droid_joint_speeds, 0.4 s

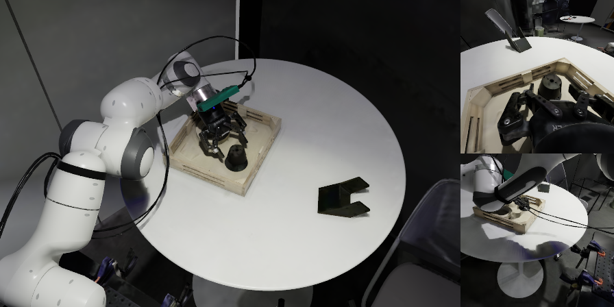R joints 12 55 0 -65 -46 83 -46, 659 -68 50, -30 -79 -53, -93 36 -2, 84. Camera -121 -517 1220, 52 31 -80, 52 -86 0

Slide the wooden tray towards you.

[-0.15, -0.31, 0.07, -0.24, 0.40, 0.14, 0.44, 0.00]
